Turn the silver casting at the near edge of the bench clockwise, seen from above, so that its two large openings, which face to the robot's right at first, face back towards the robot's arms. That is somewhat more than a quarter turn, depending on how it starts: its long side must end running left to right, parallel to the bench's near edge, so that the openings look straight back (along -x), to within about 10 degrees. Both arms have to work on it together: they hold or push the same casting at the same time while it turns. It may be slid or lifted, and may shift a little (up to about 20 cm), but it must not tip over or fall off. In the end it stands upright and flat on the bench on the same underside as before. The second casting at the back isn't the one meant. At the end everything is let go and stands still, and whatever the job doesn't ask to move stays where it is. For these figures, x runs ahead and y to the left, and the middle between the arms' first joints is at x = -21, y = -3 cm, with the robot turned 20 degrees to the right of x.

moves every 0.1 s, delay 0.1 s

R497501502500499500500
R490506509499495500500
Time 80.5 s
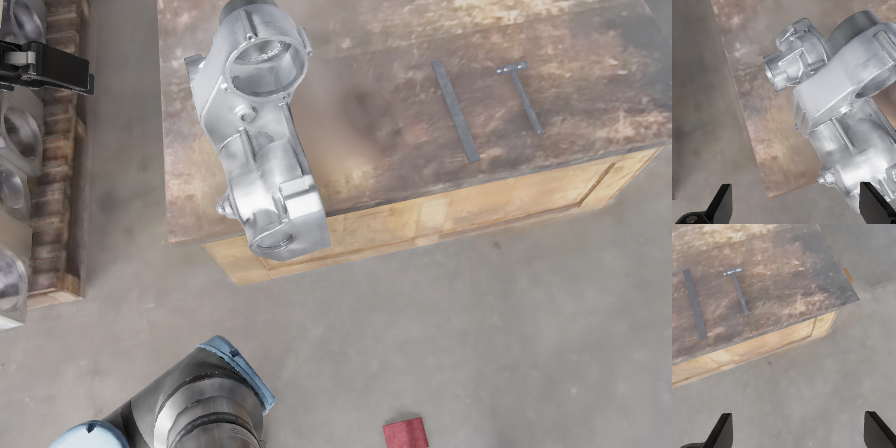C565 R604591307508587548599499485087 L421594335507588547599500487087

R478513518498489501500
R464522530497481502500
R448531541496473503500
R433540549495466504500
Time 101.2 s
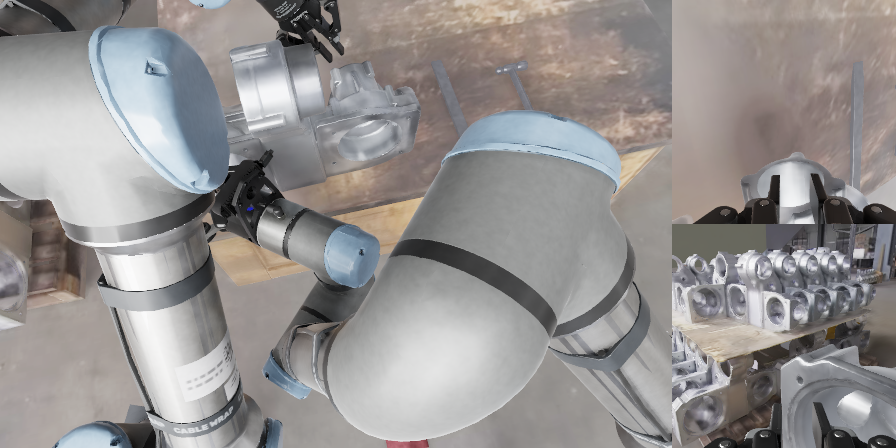C565 R430659341415519549550500587024 L491666411554583489584447507024

R520486492500499500534 L486477500500500500535
R521485493500499500520 L486477500500500500523
R518487494500500500506 L487479500500500500507
R518487494501500500529 L487479499500500500528
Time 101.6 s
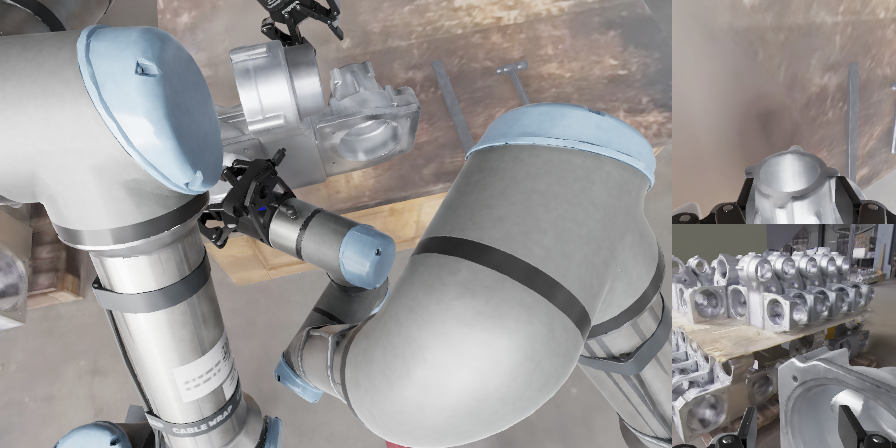C565 R435656339415520548549500587059 L488661411554583489584447508059

R518487494501500501529 L487479498501500500529
R518486495501500501529 L487479497501500500528
R518486495500500501528 L487479496501500500529
R517487495500500500514 L487480496500500500517
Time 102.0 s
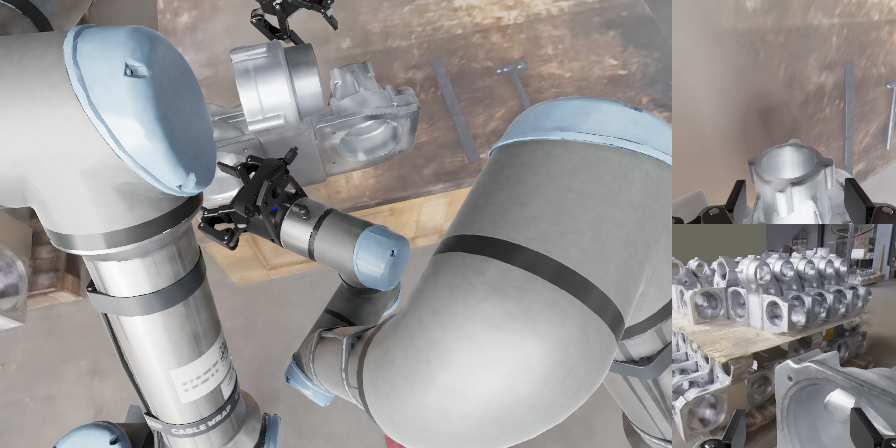C565 R439654338415519549550500587073 L485657411554583489584447508070

R516488496 L488481496
R514489496 L488483497
R513490496 L489484497
R511491497 L491487497
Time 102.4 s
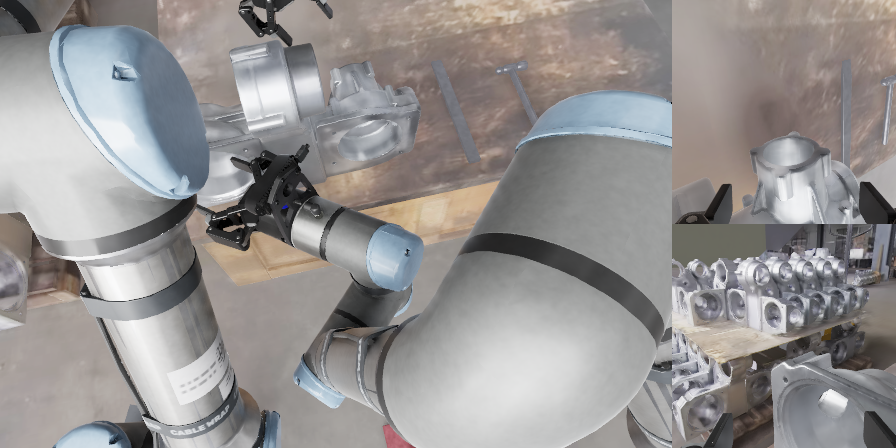C565 R443651337415520549550500587087 L482652410554583489584446508087

R509492497 L492488497
R508492497 L493489497
R508492497 L493489497
R507493498 L493490497
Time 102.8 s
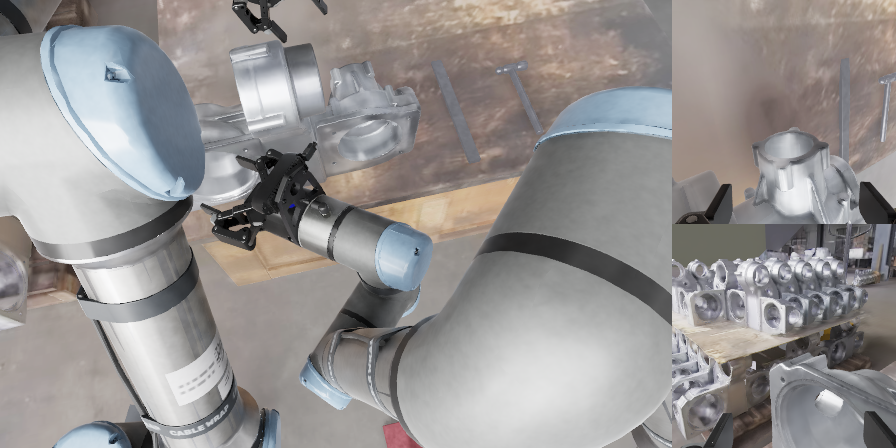C565 R446649337415520549550500587087 L480650410554583489584446508087

R507493498 L494490497
R506494498 L494491498
R506494498 L495492498
R505495498 L495492498
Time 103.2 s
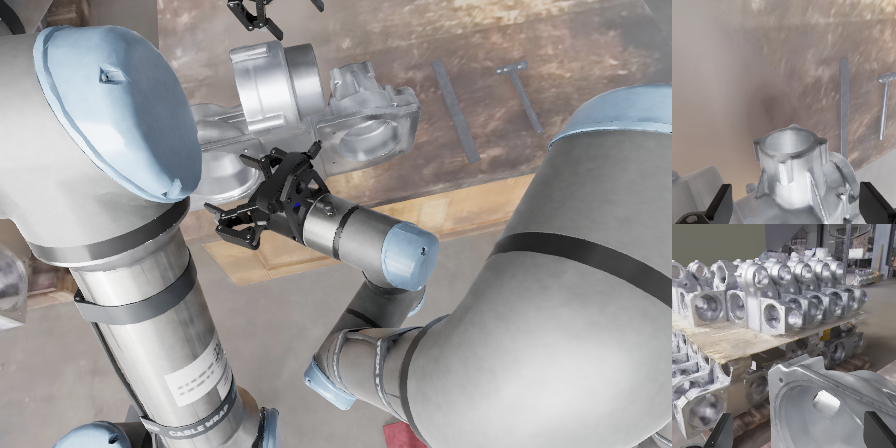C565 R447648336415520549550500587087 L479648409554583489584446508087

R505495498 L496493498
R504495498 L496493498
R504495498 L496494498
R503496499 L496494498
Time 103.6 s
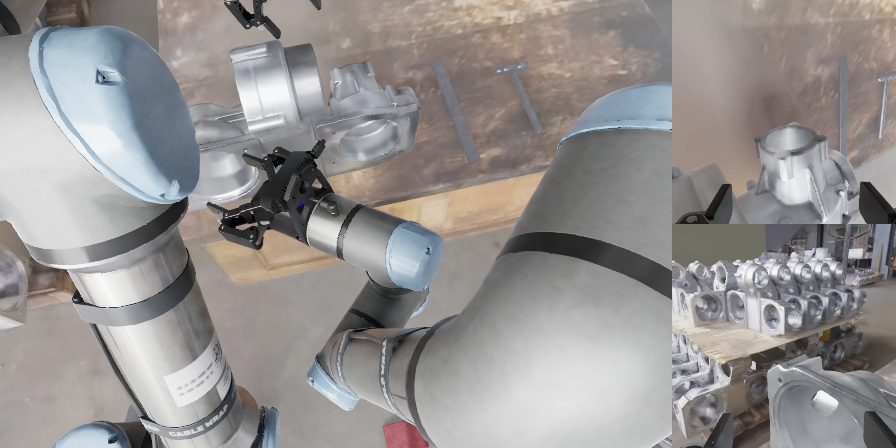C565 R448648336415520549550500587087 L478647409554583489584446508087

R503496499 L496495498
R503496499 L496495498
R503496499 L497495498
R503496498 L497495498
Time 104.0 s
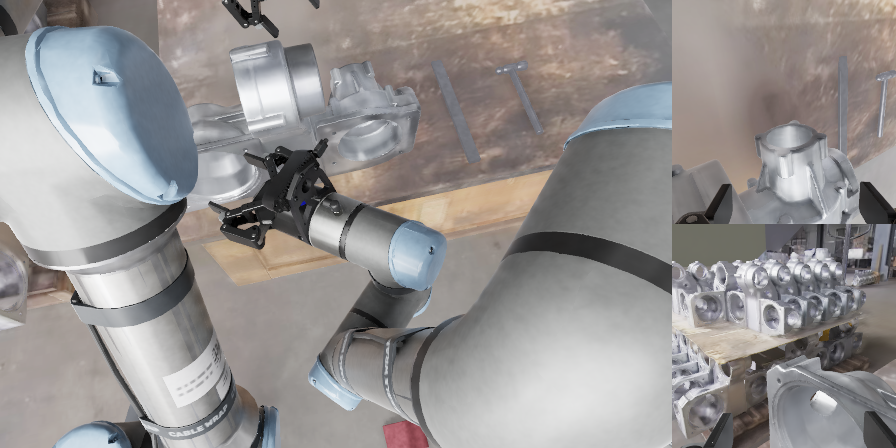C565 R449647336415520549550500587087 L477646409554583489584446508087

R503496498 L497494498
R503496498 L497494498
R503496498 L497494498
R503496499 L497495499
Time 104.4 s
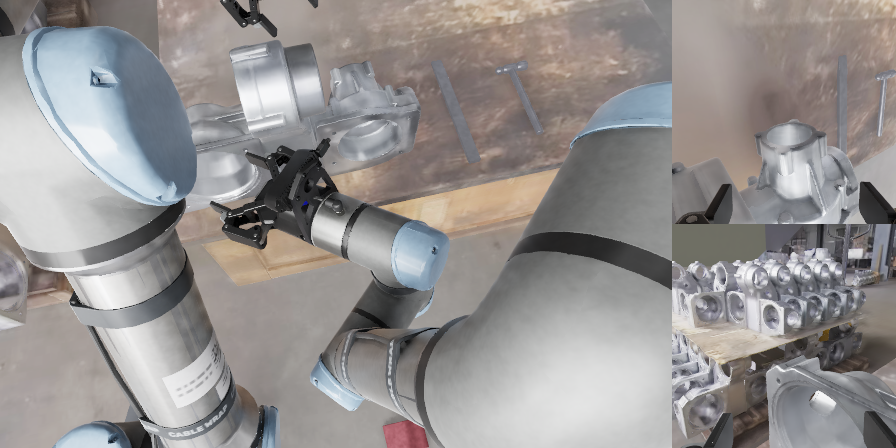C565 R450647336415520549550500587087 L477645408554583489584446508087

R502496499 L497496499
R501497499 L498497499
R501497499 L498497499
R500498499 L498497499
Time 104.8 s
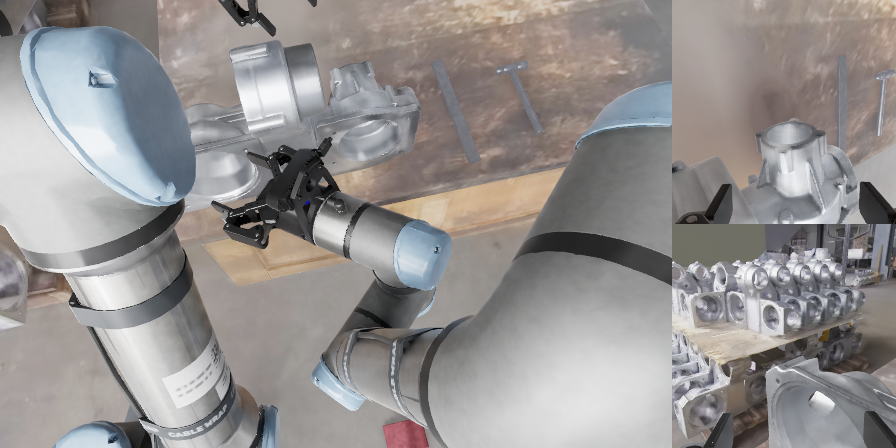C565 R450646336415520549550500587087 L477644408554583489584446508087

R500498499 L499498499
R500498499
hold
hold
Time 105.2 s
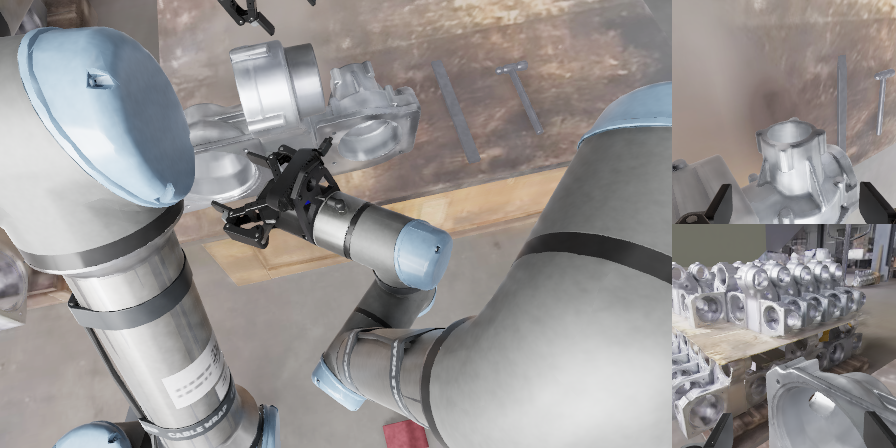C565 R451646336415520549550500587087 L476644408554583489584447508087

hold
hold
hold
hold
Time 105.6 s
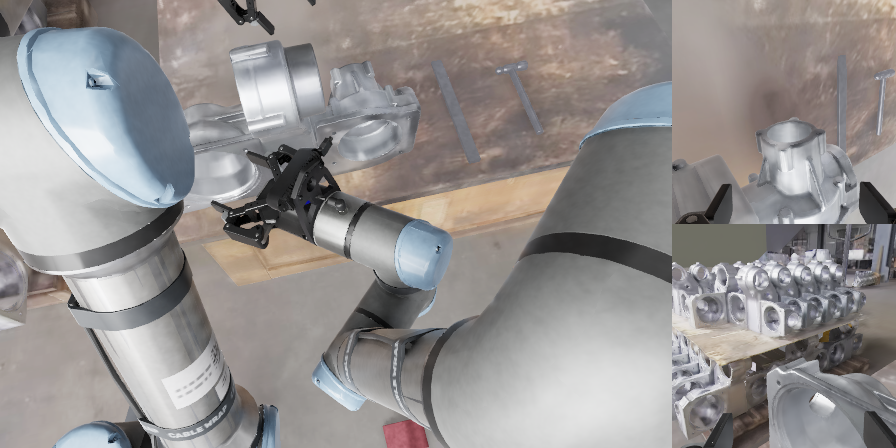C565 R451645335415519549550500587087 L476643408554583489584447507087

hold
hold
hold
hold
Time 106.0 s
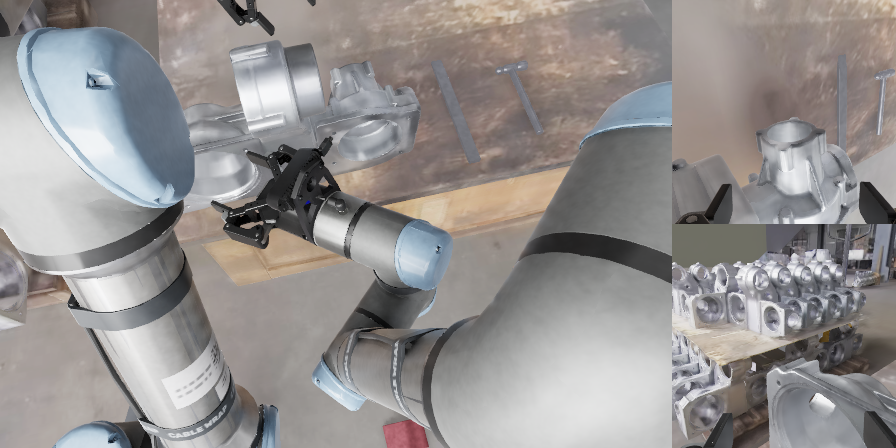C565 R451645335415519549550500587087 L476644408554583489584447508087

hold
hold
hold
hold
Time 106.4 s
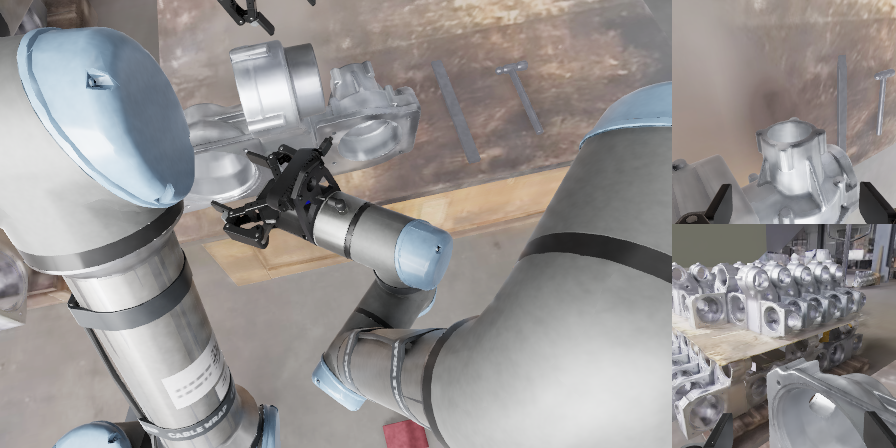C565 R451645335415519549550500587087 L476644408554583489584447507087

done
